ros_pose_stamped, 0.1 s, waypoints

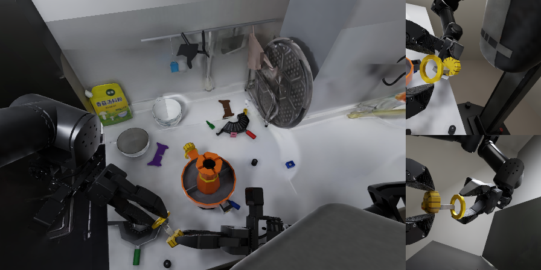R 247 110 212, 21 93 30, 37 21 -90, 38. L 296 145 232, -56 -64 -53, 4 62 -78, 49. Camera 143 81 766, 54 -15 -83, -26 -97 0
right_pose: {position: {x: 0.2474, y: 0.1100, z: 0.2120}, orientation: {x: -0.590, y: -0.029, z: -0.217, w: 0.777}}
right_gripper: {position: 0.0378}
left_pose: {position: {x: 0.2963, y: 0.1455, z: 0.2324}, orientation: {x: -0.144, y: -0.863, z: 0.412, w: 0.253}}
left_gripper: {position: 0.0493}

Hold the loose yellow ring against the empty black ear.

right_pose: {position: {x: 0.2479, y: 0.1098, z: 0.2122}, orientation: {x: -0.590, y: -0.029, z: -0.216, w: 0.777}}
right_gripper: {position: 0.0000}
left_pose: {position: {x: 0.2875, y: 0.1422, z: 0.2281}, orientation: {x: -0.145, y: -0.863, z: 0.413, w: 0.252}}
left_gripper: {position: 0.0056}
